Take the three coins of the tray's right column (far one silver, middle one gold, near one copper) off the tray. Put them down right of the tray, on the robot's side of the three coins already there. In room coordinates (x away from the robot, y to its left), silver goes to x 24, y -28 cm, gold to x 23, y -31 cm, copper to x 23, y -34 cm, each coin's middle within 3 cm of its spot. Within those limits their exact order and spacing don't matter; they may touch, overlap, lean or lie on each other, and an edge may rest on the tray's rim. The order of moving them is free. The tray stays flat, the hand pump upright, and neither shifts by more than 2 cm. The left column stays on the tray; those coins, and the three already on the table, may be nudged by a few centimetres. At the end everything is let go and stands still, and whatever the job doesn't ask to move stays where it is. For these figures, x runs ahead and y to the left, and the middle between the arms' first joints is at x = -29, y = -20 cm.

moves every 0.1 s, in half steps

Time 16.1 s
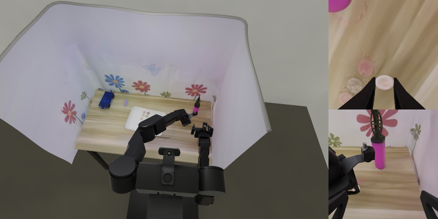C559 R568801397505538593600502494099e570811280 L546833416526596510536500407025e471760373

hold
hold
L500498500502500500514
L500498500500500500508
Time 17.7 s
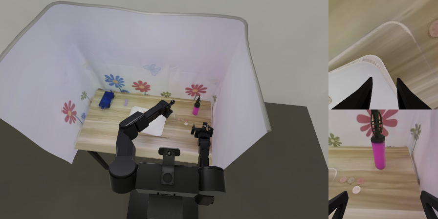C559 R568801397505538593600502494099e570811280 L505823427510599507576497435033e441759374

L380492539490454507500
L372496539491454509500
L377500541493460509500
L384502538494468506500
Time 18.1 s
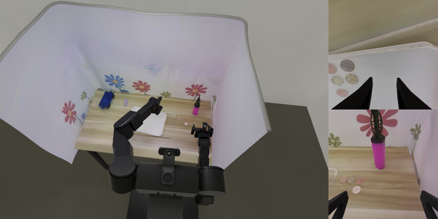C559 R568801397505538593600502494099e570811280 L484824432503600502591498459033e434758372

L404502535496474504500
L420504532498480502500e480474505
L447512522500488500500e492478507
L455518519500492506500
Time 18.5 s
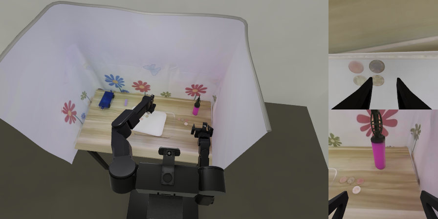C559 R568801397505538593600502494099e570811280 L471828437501600501596499470033e431756373

L476520508498494502500
L488518505
L506512502
L512510499
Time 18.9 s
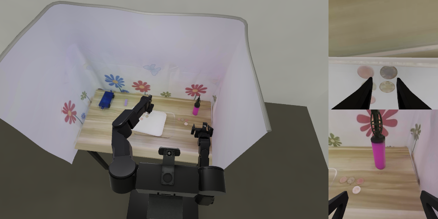C559 R568801397505538593600502494099e570811280 L468831439500600501596500473033e432756373

L508508499
L504506498
L502504498
L504502498e502492504
